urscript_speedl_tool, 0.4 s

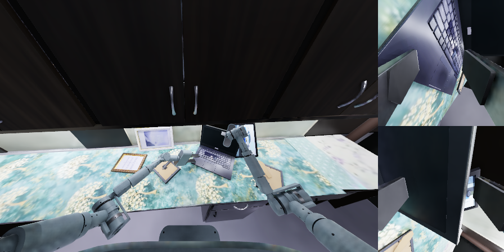R 331 619 628, 34 65 68, 29 -76 59, 88. L 55 785 519, 80 50 33, 47 -86 18, 57. Base. Camera 857, 0 64 77, 100 0 0

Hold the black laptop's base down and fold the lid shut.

speedl(in_tool([0.002, 0.000, 0.015, 0.04, 0.00, 0.00]), a=5) # right
rq_move(4) # right
speedl(in_tool([0.008, 0.016, -0.001, -0.02, 0.00, 0.01]), a=5) # left
rq_move(1) # left
set_base([0.000, 0.000, 0.000])
